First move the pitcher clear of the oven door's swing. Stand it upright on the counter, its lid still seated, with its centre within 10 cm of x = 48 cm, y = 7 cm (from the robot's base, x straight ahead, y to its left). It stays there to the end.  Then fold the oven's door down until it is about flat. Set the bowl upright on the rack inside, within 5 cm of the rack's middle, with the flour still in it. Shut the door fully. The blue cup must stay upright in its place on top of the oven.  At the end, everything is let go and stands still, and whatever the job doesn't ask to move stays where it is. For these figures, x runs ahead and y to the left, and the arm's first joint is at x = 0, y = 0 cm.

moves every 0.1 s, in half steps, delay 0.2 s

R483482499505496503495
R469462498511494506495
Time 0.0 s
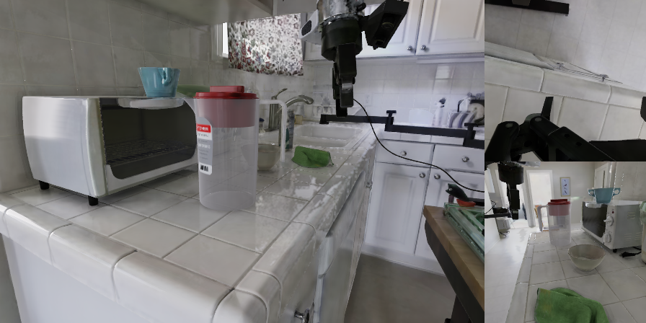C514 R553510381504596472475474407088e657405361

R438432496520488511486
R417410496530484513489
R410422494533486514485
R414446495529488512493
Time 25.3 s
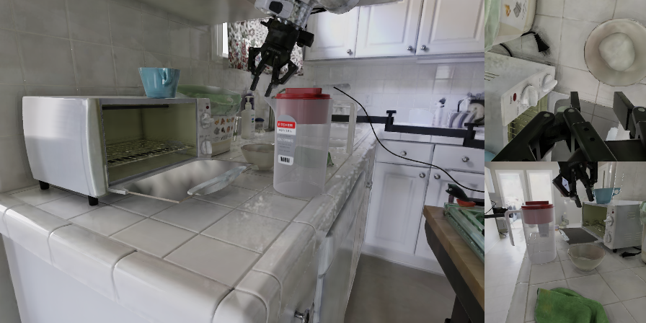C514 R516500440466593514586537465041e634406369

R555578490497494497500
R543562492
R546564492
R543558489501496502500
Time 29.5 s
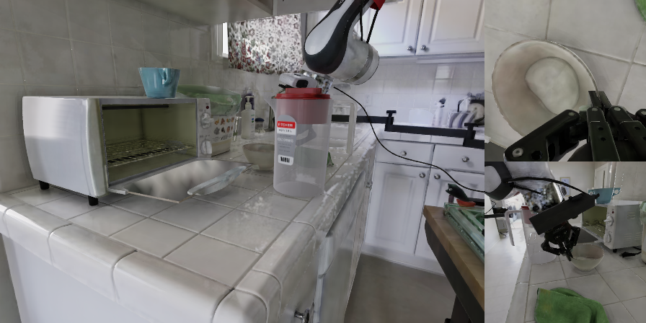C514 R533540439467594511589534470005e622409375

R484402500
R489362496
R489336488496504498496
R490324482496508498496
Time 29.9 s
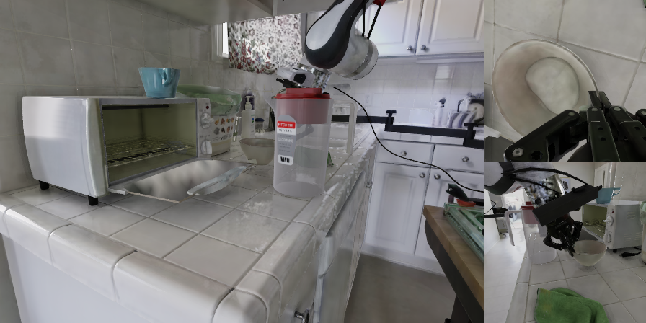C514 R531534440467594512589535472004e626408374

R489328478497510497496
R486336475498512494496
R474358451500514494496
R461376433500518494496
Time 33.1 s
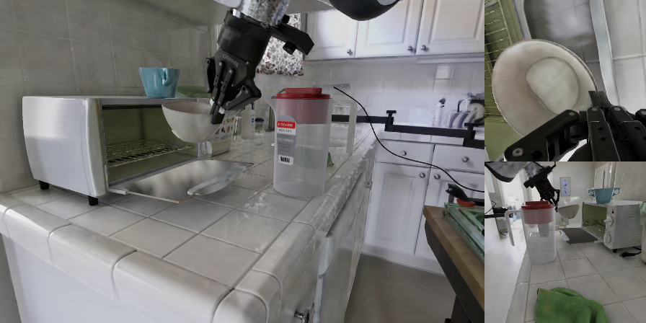C514 R491512372466588533565547440004e621409362

R444532509507516505496
R450520519507514505496
R456508528508512503496
R459500533508510503496
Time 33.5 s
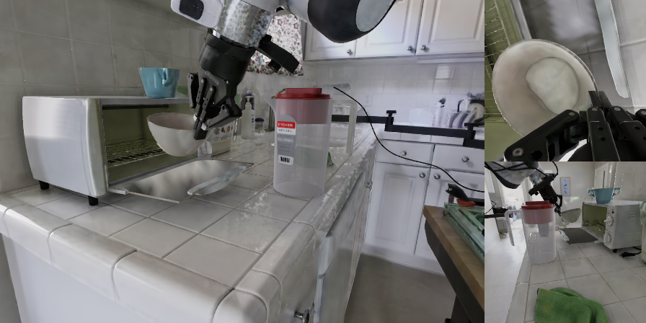C514 R484519370465587534561549438004e612412364

R464498534508510503496
R467498532508508503496
R469500532508508503496
R469500532508508503496
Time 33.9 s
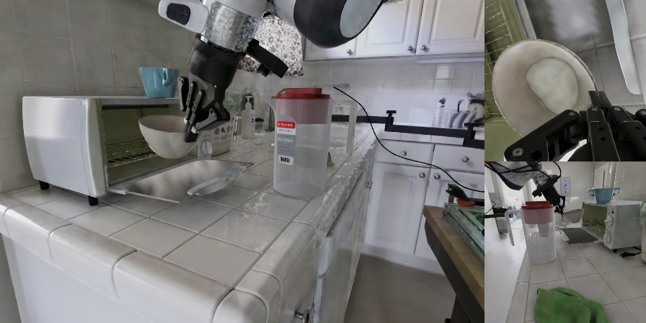C514 R480519371465587535560549437004e609414365

R475500529508508503496
R480500526508508503496
R484500524508508501496
R487498522507508502496
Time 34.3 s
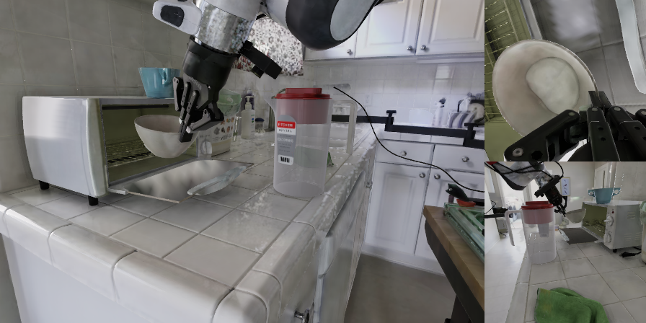C514 R478520372464587535559550437004e607415366

R487498522507508502496
R488498523507508502496
R490498519507508502496
R492500512504506502496
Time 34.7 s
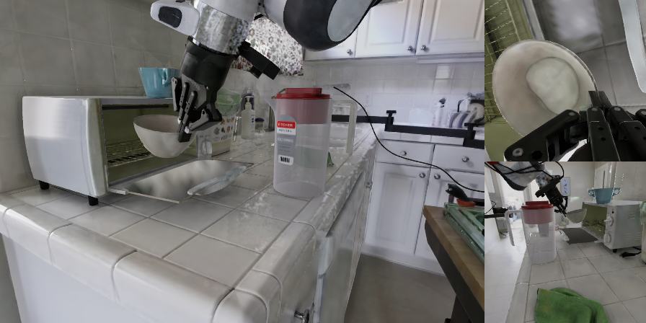C514 R477520373464586536559551437004e606415366

R494500505
hold
hold
hold
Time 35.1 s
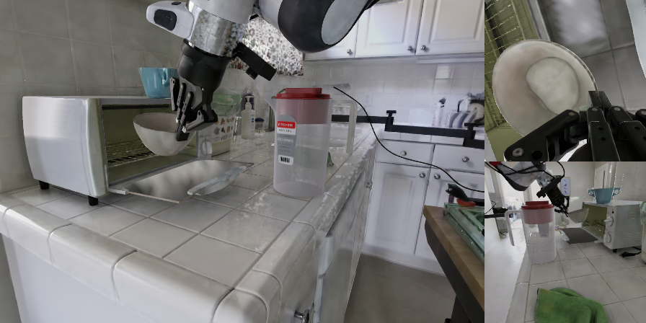C514 R476520375465585539557553436004e605416366

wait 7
R485500510
R469500522
R444502536
R423506546
R422510541
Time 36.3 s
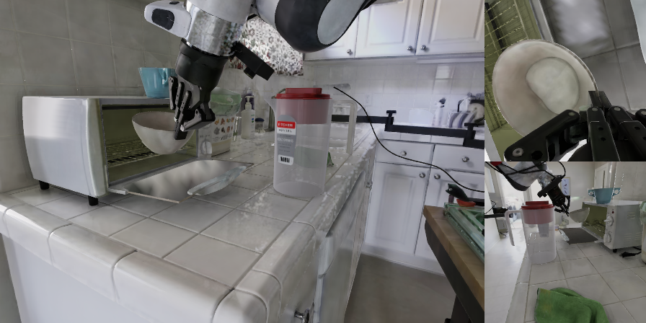C514 R474519377465585540555553436004e604417367

R416514544
R412514545499494496496
R428512533499494496496
R444524524499496496496
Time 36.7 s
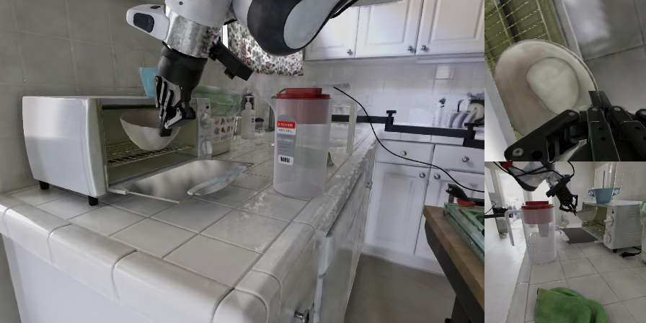C514 R465519383464584541554554436004e597421369

R461536513497496497496
R476534505497496497496
R484526503
R487516501
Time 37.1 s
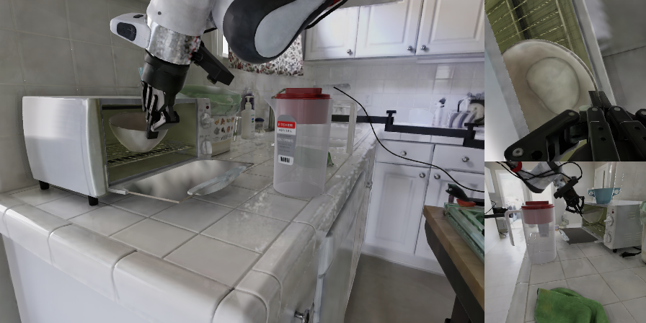C514 R458522387465584541555554436004e592426371

R487508501
R489504499499494498518
R490502501499494498518
R491494502507494505524
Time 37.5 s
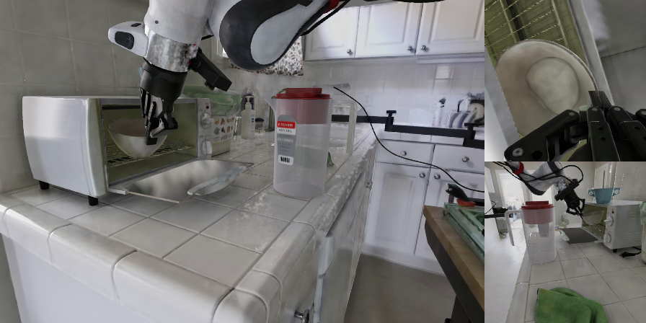C514 R457524387465585541555553436005e590427371

R494488502512496511514
R508468488523496520505
R522448473528498529500
R541462459532498533500
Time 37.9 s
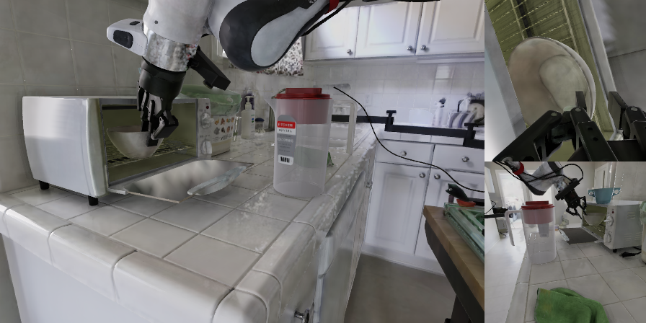C514 R456522388463581544555558440030e590427370

R556484454532500536500
R559516462533502535491
R559538473532504533491
R541550496533510532483
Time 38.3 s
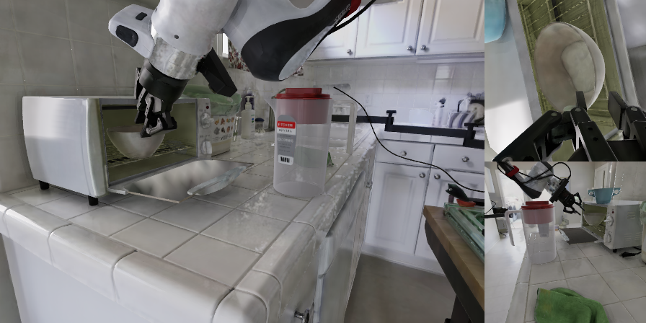C514 R456517383449564558544577454029e593424364

R523556512533514532489
R492548536528512526485
R465542554521510521493
R447528567513506515493
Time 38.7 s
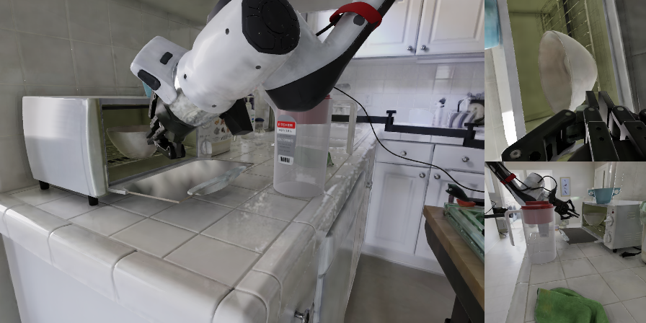C514 R460522382443542570528591468008e591425358

R434518573509504511500
R433514569507502508500
R436516564
R441520557
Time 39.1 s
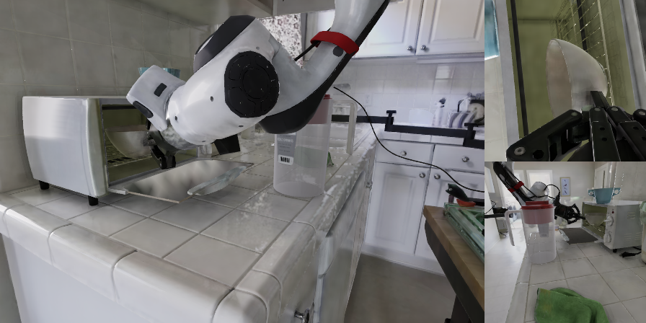C514 R456525389442532575521595476001e586431357

R444522551
R478524511493496495500
R513526473489492491500
R530524455489492488500
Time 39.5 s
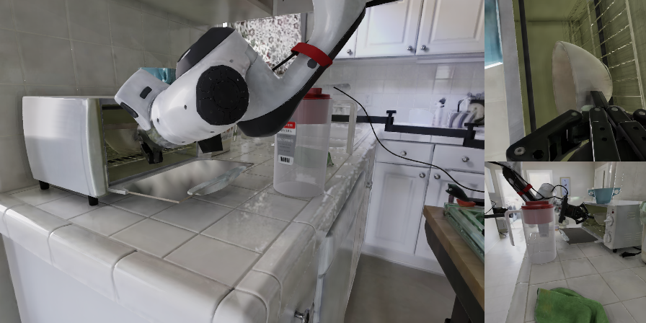C514 R447523399442527577516596478001e581437359

R552522438488490486500
R573518431487492485500
R589516425484492485500
R600514423483492483500
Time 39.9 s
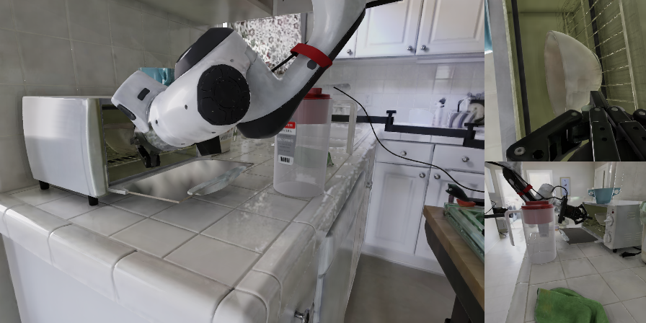C514 R447525394440530574518595476001e581436358

R607514425481494482500
R611516427481494482500
R613516428483494483500
R613516428483494483500
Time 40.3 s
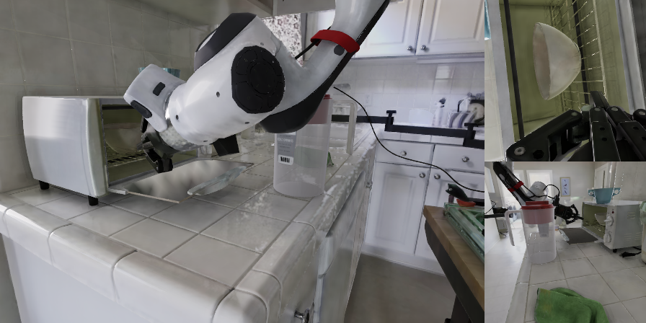C514 R454526385438535571523594474001e586431357

R613516428483494483500
R610516428483494483500
R610514428484492485500
R608514430484492485500
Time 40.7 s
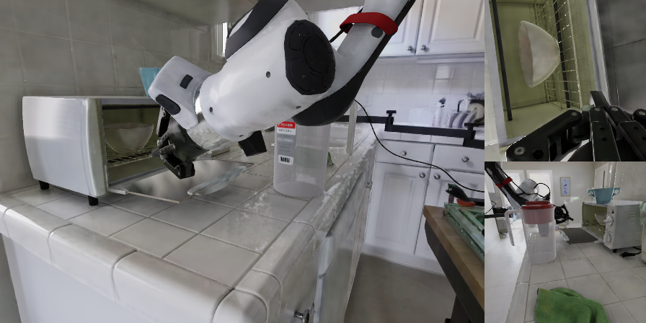C514 R466527372438542566529591470001e594424355

R610520431484494485500
R608524432484494485500
R604528434484494485500
R581548453487496488500
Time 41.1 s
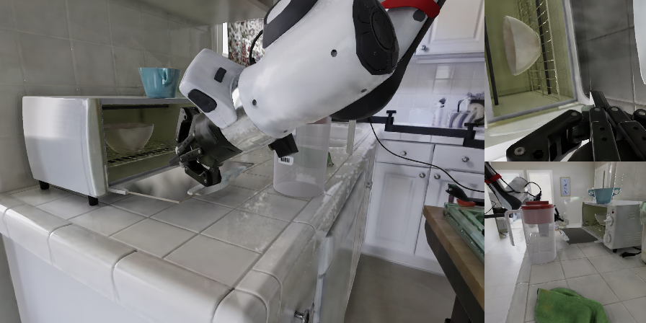C514 R477528362437548561535588468001e600419354

R560560472488498489500
R542570487489500491500
R530568492491500492500
R522564492490500495500
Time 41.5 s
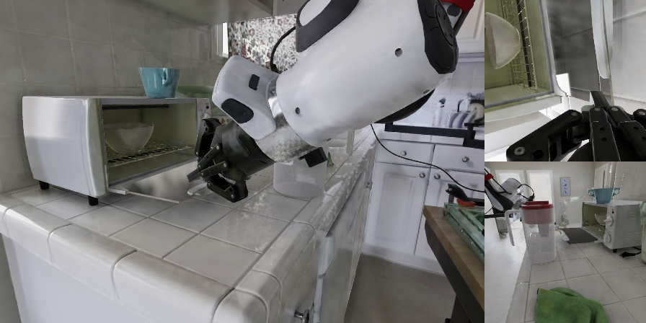C514 R485533355437552558540585466001e603417352

R515558493492500497500
R509550492493498498500
R506542492493498498500
R502538493493498498500
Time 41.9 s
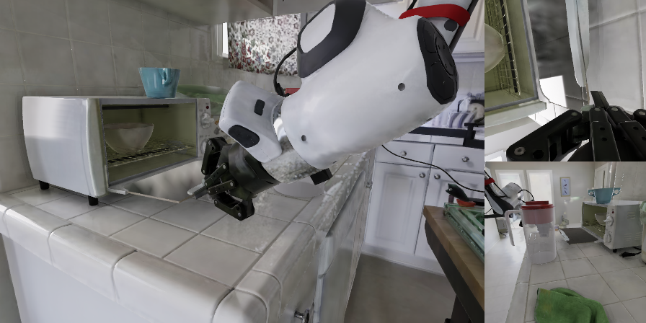C514 R487540355439554558541584465001e601419352

R500534494495500497500
R499534496
R499532496
R499528496
